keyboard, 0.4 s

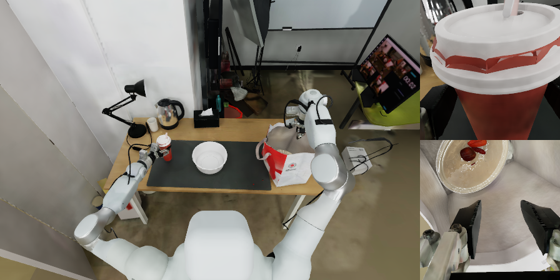R 464 824 763, 17 96 23, 14 -25 96, 38. L -314 1006 864, 37 28 88, 92 0 -39, 74. Camera 1161, -2 75 67, 100 2 0

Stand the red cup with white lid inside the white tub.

L> d17 r85 s2 x18
